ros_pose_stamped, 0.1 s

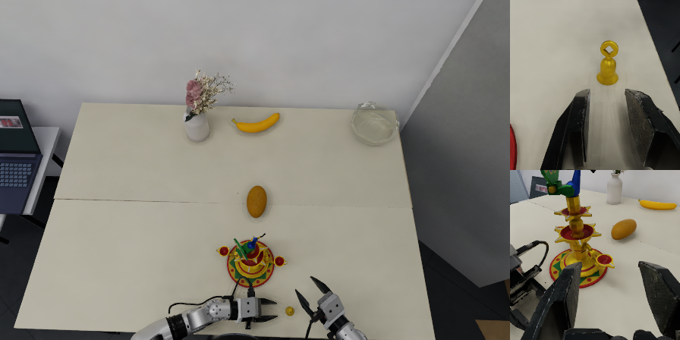R 229 -153 150, 76 62 -20, 63 -78 0, 45. L 183 -72 27, 7 -94 -34, -100 -7 -2, 27. Camera 72 -42 1107, 46 3 -89, 3 -100 -2
right_pose: {position: {x: 0.2294, y: -0.1527, z: 0.1502}, orientation: {x: -0.728, y: -0.259, z: -0.598, w: 0.211}}
right_gripper: {position: 0.0453}
left_pose: {position: {x: 0.1832, y: -0.0720, z: 0.0267}, orientation: {x: 0.595, y: -0.561, z: 0.426, w: 0.387}}
left_gripper: {position: 0.0272}

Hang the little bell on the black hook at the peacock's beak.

right_pose: {position: {x: 0.2030, y: -0.1447, z: 0.1163}, orientation: {x: -0.747, y: -0.227, z: -0.598, w: 0.183}}
right_gripper: {position: 0.0443}
left_pose: {position: {x: 0.1900, y: -0.0456, z: 0.0501}, orientation: {x: 0.608, y: -0.534, z: 0.448, w: 0.380}}
left_gripper: {position: 0.0281}
